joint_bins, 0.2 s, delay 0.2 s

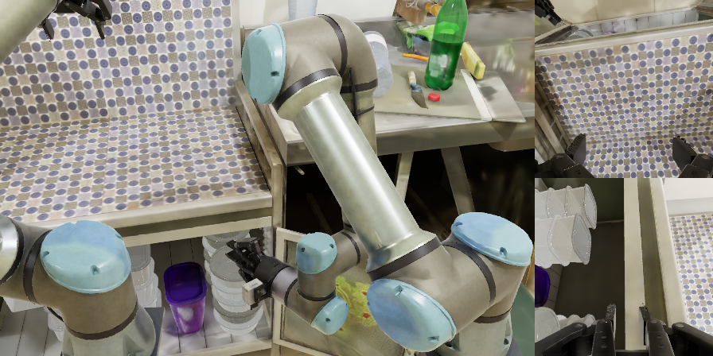R joints 123 -38 141 -98 83 -86, 327 101 451, 77 63 -10, 12 2 99, 27. L joints 73 -127 111 -102 -83 -16, 368 369 953, 47 -1 -88, -2 100 -2, 88. Camera -562 66 1242, 83 -4 -55, -5 -100 0

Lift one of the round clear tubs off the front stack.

153 162 100 118 179 128 79 128 128 128 128 128 128 255
